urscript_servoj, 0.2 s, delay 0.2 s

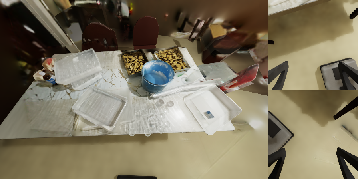R joints 40 68 51 -121 17 37 -70, 398 -435 141, 33 32 -89, 70 -72 0, 89. L joints 15 39 24 -146 30 89 -19, 452 284 186, 51 -14 -85, -26 -96 1, 89. Torso joints 669. Base. Camera 770 26 621, 45 3 -89, 2 -100 -2
servoj([0.6995, 1.1818, 0.8951, -2.1192, 0.2913, 0.6458, -1.2270]) # right
rq_move(3) # right
servoj([0.2607, 0.6817, 0.4172, -2.5512, 0.5319, 1.5551, -0.3238]) # left
rq_move(2) # left
set_torso([0.669])
set_base([0.000, 0.000, 0.0000])

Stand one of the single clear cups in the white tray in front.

rq_move(0) # left
set_base([0.016, 0.011, 0.0000])
